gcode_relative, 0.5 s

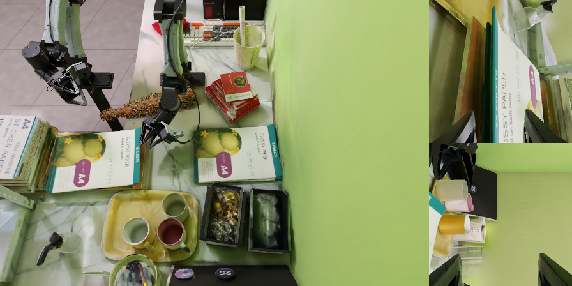R 267 -92 244, 62 78 -1, 1 1 100, 60. L 366 108 103, 73 -57 -38, 5 -51 86, 39. Camera 828 345 1014, -45 0 -89, 0 100 0

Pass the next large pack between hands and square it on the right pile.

T1 G91 G1 X-2.2 Y44.3 Z-15.1 A-1.4 B0.6 C1.7 S60.3
T2 G91 G1 X3.3 Y35.1 Z0.1 A10.6 B4.8 C3.0 S39.8
